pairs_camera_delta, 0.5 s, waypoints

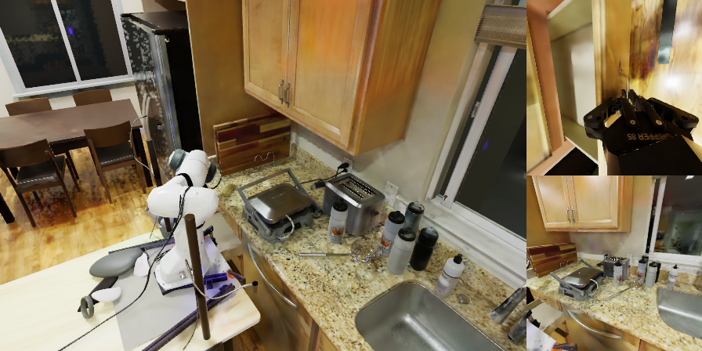R -437 388 1882, 52 65 54, -74 67 -9, 12. Camera 1085, 0 -84 -54

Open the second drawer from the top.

position x=-33 y=+11 z=-17 rotation rx=-2.5 ry=-2.6 rz=+3.9 grip=-11
